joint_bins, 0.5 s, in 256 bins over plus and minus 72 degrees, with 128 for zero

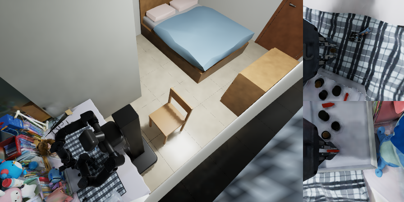R joints -92 -5 158 -80 176 10 -23, 405 -127 18, 0 -1 -100, -17 -99 1, 10. L joints -60 3 -104 -82 -84 -68 -36, 251 -45 18, 1 0 -100, 97 26 1, 33. Camera -88 562 1846, -31 -41 -86, -80 60 0

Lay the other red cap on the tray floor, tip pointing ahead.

128 128 128 128 128 128 128 51 128 128 128 128 128 128 128 16
